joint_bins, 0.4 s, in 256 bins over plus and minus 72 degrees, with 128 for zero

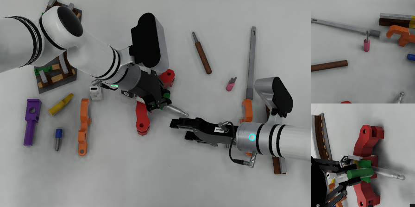R joints 37 86 11 68 14 20 -52, 327 -49 55, 27 74 -61, -22 -57 -79, 53. L joints -88 -99 27 -43 -22 -35 100, 394 -7 79, 5 -50 -86, -99 -12 1, 14. Camera 110 14 790, 35 0 -93, 0 -100 0

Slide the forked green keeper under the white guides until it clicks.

128 128 128 128 128 128 128 218 130 129 128 132 129 124 129 0
